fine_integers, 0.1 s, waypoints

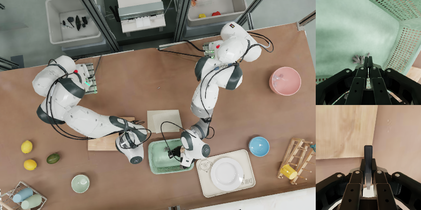R 337 -176 63, -58 -5 -82, -82 1 58, 12. L 581 33 59, 8 -53 -84, 27 -80 53, 4. Camera 344 -4 1380, -7 1 -100, 18 98 0
33724,-17567,6326,18532,-18541,-5411,1222,58076,3266,5948,25473,3892,55,431

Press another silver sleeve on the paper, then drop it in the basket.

33659,-17563,6352,18558,-18556,-5387,0,58069,3019,7621,25620,-3617,2157,1850
